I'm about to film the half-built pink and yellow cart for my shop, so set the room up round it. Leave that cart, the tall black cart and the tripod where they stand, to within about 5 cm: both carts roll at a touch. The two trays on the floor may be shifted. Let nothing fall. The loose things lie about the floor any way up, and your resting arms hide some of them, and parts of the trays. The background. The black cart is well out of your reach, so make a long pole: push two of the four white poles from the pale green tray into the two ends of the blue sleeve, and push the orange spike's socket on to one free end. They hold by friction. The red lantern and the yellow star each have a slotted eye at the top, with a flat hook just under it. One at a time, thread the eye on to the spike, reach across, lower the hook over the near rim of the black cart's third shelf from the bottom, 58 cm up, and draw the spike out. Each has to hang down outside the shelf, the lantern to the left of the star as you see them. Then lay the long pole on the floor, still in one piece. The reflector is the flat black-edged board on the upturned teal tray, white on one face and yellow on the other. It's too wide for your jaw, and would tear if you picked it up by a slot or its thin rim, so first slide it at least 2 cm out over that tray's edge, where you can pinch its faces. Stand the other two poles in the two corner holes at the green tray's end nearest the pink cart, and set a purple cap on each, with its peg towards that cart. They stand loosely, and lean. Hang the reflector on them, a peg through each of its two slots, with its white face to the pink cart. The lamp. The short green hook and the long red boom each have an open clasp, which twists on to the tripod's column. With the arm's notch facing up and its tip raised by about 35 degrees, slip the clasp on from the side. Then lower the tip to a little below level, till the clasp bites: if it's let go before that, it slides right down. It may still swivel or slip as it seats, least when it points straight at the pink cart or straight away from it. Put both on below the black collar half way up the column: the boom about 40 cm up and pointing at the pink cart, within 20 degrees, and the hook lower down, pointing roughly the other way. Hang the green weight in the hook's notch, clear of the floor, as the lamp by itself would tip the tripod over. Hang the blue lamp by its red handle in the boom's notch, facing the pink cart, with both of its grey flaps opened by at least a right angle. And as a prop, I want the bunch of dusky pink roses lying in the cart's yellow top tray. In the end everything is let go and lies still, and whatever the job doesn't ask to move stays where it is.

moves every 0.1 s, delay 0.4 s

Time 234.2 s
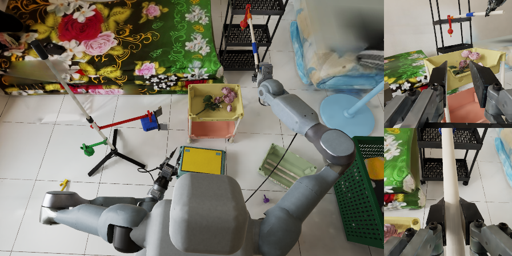C563 R594749456508557582599487500015e625679318 L491766359543491590590512458026e380732283

R501498490
R500498492
R500498493
R500498493
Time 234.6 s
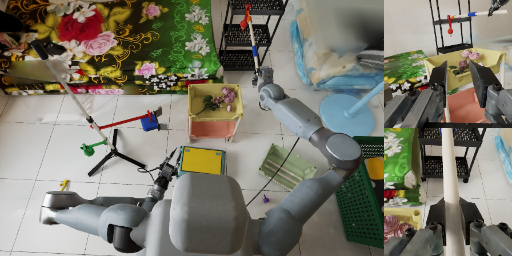C563 R594749451508557581599487500015e628678314 L491766359543491590590512458026e380732283

R500498492e507504493
R501498494e506504494
R500499497
R499500499
